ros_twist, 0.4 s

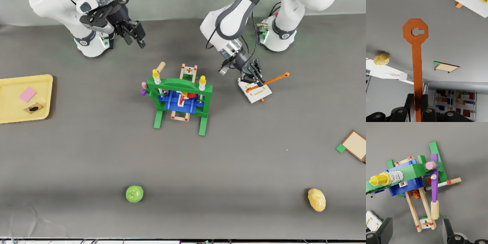R 311 -153 419, 15 27 -95, -48 -82 -31, 60. L 368 341 214, 56 69 -47, -82 54 -18, 10. Camera 827 39 1061, -32 -4 -95, 0 100 -4

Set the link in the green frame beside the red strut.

right_twist: {linear: {x: 0.000, y: 0.000, z: 0.000}, angular: {x: 0.00, y: 0.00, z: 0.00}}
right_gripper: {position: 0.060}
left_twist: {linear: {x: -0.002, y: -0.122, z: 0.038}, angular: {x: 0.42, y: 0.12, z: -0.58}}
left_gripper: {position: 0.000}
